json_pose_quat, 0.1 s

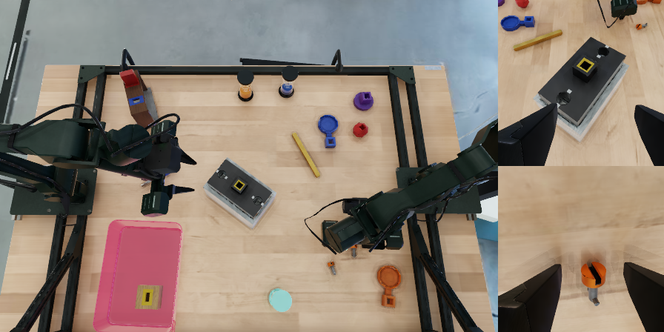R -140 -275 6, -22 -3 -97, -4 -100 4, 43. L -18 120 224, -2 -72 -70, -100 3 0, 55. Camera -226 -8 932, 31 0 -95, 0 -100 -1
{"right": {"position": [-0.140, -0.275, 0.006], "rotation": [0.015, 0.993, -0.024, -0.111], "gripper": 0.043}, "left": {"position": [-0.018, 0.120, 0.224], "rotation": [0.280, 0.641, -0.662, 0.270], "gripper": 0.055}}

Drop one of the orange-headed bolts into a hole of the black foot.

{"right": {"position": [-0.140, -0.276, 0.005], "rotation": [0.016, 0.994, -0.024, -0.108], "gripper": 0.000}, "left": {"rotation": [0.279, 0.640, -0.663, 0.270]}}
